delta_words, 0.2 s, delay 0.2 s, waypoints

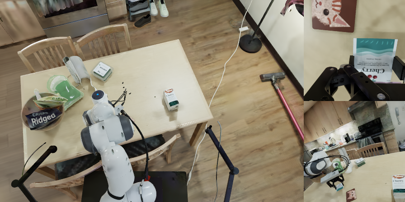R -306 1522 645, 1 100 0, -57 1 -82, 64. Camera 1575, -1 89 45, 100 1 0

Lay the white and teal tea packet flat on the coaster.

R right 105 down 5 away 5 cw 1 tipleft 1 close 40
